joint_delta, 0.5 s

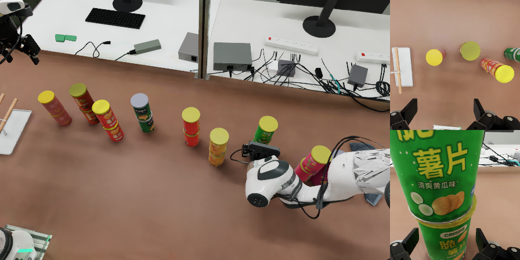R joints -31 50 52 -132 -151 117 137, 609 -335 42, 88 -7 -47, -7 -100 1, 88. L joints 2 1 -1 -92 0 87 -6, 541 525 444, -7 0 -100, 9 -100 0, 88. Camera 34 -155 1083, 49 10 -86, 20 -98 0

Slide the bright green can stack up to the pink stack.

R510500494506500502504496
